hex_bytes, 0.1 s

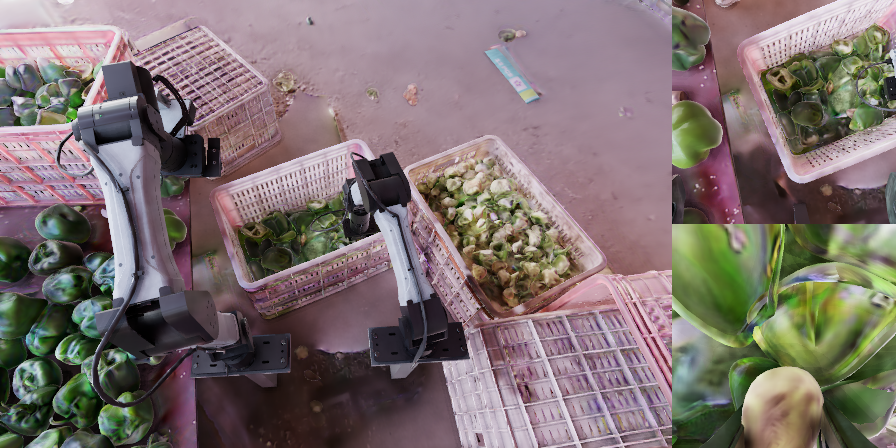R 53 1099 590, 0 100 1, 98 0 18, 32. L -278 537 444, -2 88 47, 100 1 3, 98. Camera 1202, -2 86 51, 100 2 0

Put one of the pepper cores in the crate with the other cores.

804800776800800800BBB800800800800800800000
